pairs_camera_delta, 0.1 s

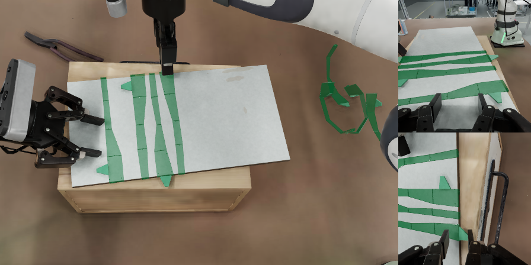R -64 -133 786, -3 70 72, -19 -71 68, 31. L -182 9 725, 81 22 54, 1 93 -38, 57. Camera 917, 10 -38 -92

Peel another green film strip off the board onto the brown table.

R: position x=+2 y=+4 z=-6 rotation rx=-0.2 ry=+0.3 rz=+0.0 grip=-1 | L: position x=-7 y=+8 z=+9 rotation rx=-0.3 ry=-1.5 rz=+1.2 grip=-1
